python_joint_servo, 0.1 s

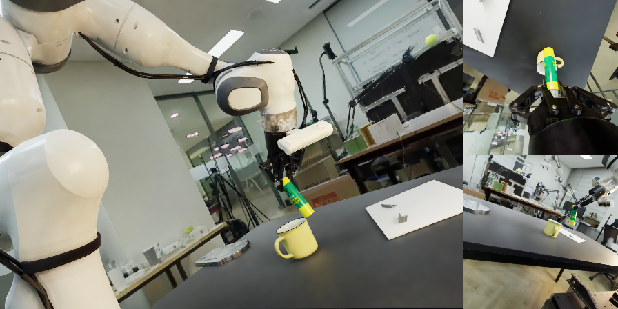R joints 30 11 -39 -130 57 130 -118, 556 20 204, 20 52 -83, -93 37 1, 30. Camera -86 -463 286, 72 69 7, 64 -63 -44
arm.servo_j([0.521, 0.190, -0.684, -2.262, 1.002, 2.268, -2.058])
arm.gripper.move(0.030)

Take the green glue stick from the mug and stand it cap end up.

arm.servo_j([0.539, 0.229, -0.709, -2.218, 0.836, 2.304, -1.936])
arm.gripper.move(0.000)
